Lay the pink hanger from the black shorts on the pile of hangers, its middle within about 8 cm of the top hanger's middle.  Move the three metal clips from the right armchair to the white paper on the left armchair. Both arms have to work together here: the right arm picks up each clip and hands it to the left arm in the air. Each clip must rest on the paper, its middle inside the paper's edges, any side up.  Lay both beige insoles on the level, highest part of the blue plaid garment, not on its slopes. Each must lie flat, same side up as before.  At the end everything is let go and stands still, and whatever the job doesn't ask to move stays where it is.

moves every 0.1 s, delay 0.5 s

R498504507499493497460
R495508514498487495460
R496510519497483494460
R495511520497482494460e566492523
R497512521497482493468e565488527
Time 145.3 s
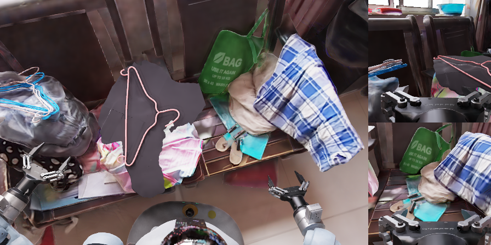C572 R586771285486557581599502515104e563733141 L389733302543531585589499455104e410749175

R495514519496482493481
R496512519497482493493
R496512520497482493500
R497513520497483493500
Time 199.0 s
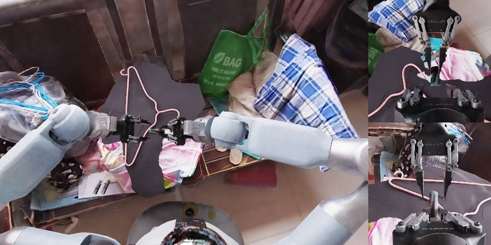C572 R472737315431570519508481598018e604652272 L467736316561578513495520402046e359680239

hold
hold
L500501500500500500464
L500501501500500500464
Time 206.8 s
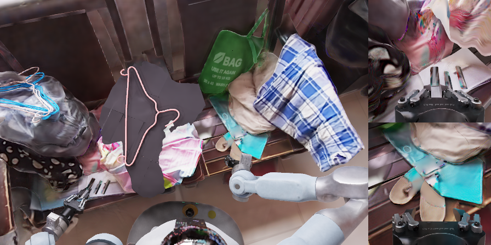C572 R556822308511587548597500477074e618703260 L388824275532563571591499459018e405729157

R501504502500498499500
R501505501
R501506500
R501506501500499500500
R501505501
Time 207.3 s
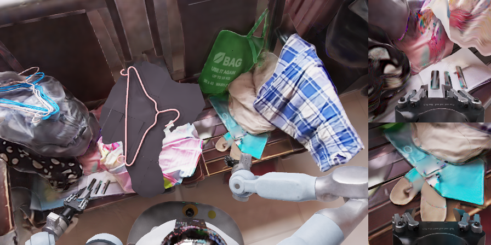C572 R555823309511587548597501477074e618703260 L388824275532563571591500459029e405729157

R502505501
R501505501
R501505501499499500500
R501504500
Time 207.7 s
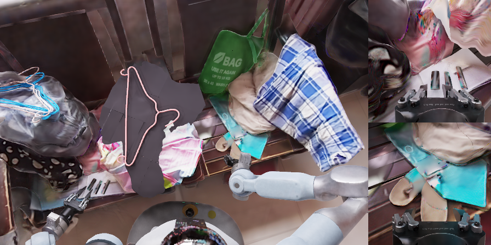C572 R555824310510587549598500479074e617703261 L388824275532563571591500459030e405729157

R502505500
R501506500
R501505499
R501504499
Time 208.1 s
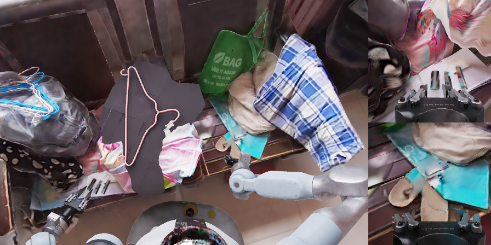C572 R555826311510587549598501480074e617704261 L388824275532563571591499459030e405729157

R501504499
R501504499
R501504498
R501504498
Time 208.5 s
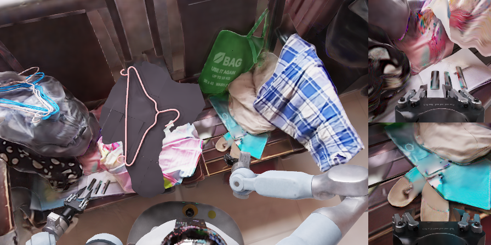C572 R555828312509587549598501480074e616705262 L388824275532563571591499460030e405729157

R500500500
hold
hold
hold
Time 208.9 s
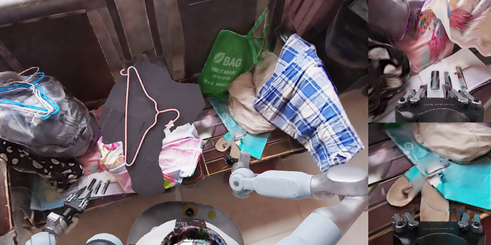C572 R556829312509587549598501480074e616705262 L388824275532563571591499460030e405729157

hold
R500500499500500500467 L500497500
R500499500501500500467 L499495499
R499499499500500500475 L498489498
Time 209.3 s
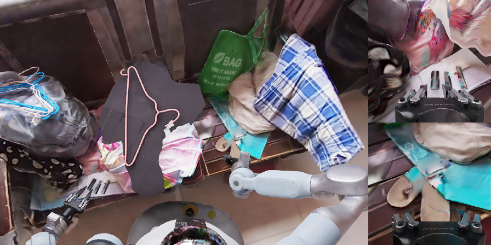C572 R555829312509587549598501480075e616706262 L388824275532563571591499460030e405729157

R500499498500500500487 L497484497
R501498499500500500487 L497478496
R500497499500500500487 L496474495
R495497495 L496469494
R490498490 L495466494
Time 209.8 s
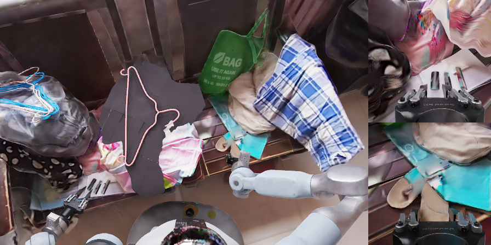C572 R555828313509587549598501480056e616705262 L388822275532563571591500460030e405728156

R484499485 L495465493
R483500483 L495467493
R488500488 L497479496
R491486491e504501495 L498482497
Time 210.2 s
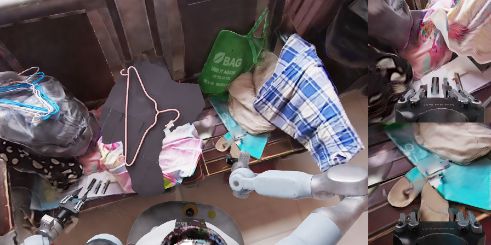C572 R555828312510587549598501480056e616705262 L386813273532563571592499460030e405722152

R492473492e508495492 L498478496
R491476494 L497484497
R494486499 L499495499e504501499
R499491501 Le503504500
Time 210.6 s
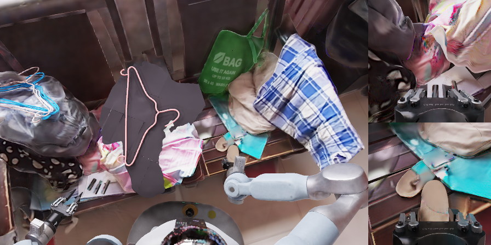C572 R550827307510587549598501480056e614707263 L384801270532563571592499460030e406715148

R500492501 L500499502
R500493500
R500494500
R500494500
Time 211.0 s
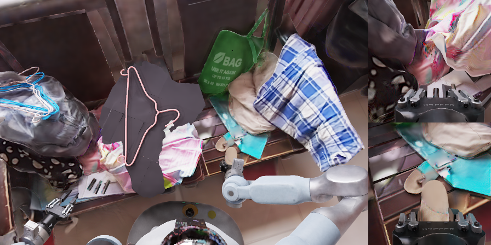C572 R547820304509587548598501480056e616706262 L383795269532563571591500460030e407712146

R500495501
R500497501
R500498501
hold
